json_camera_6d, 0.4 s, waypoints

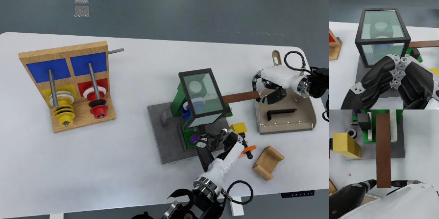R 288 -48 772, -54 40 74, -22 -91 34, 25, tips -33 99 196, -38 150 215, -44 110 161, -64 116 153, -85 122 146. L 119 67 652, -26 -50 83, 97 -10 24, 0, tips 41 119 192, 43 156 203, 46 120 151, 68 124 144, 89 128 137. Camera 762, 18 -40 -90
{"right": {"position": [0.288, -0.048, 0.772], "rotation": [-0.810, -0.023, -0.586, -0.220, -0.915, 0.339], "gripper": 0.025, "thumb": [-0.033, 0.099, 0.196], "index": [-0.038, 0.150, 0.215], "middle": [-0.044, 0.110, 0.161], "ring": [-0.064, 0.116, 0.153], "little": [-0.085, 0.122, 0.146]}, "left": {"position": [0.119, 0.067, 0.652], "rotation": [0.034, -0.858, -0.513, 0.966, -0.103, 0.237], "gripper": 0.000, "thumb": [0.041, 0.119, 0.192], "index": [0.043, 0.156, 0.203], "middle": [0.046, 0.120, 0.151], "ring": [0.068, 0.124, 0.144], "little": [0.089, 0.128, 0.137]}}

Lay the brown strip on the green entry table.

{"right": {"position": [0.274, -0.044, 0.770], "rotation": [-0.806, -0.021, -0.592, -0.224, -0.914, 0.337], "gripper": 0.011, "thumb": [-0.033, 0.099, 0.196], "index": [-0.038, 0.150, 0.215], "middle": [-0.044, 0.110, 0.161], "ring": [-0.064, 0.116, 0.153], "little": [-0.085, 0.122, 0.146]}, "left": {"position": [0.119, 0.067, 0.652], "rotation": [0.034, -0.858, -0.512, 0.966, -0.103, 0.237], "gripper": 0.000, "thumb": [0.041, 0.119, 0.192], "index": [0.043, 0.156, 0.203], "middle": [0.046, 0.120, 0.151], "ring": [0.068, 0.124, 0.144], "little": [0.089, 0.128, 0.137]}}
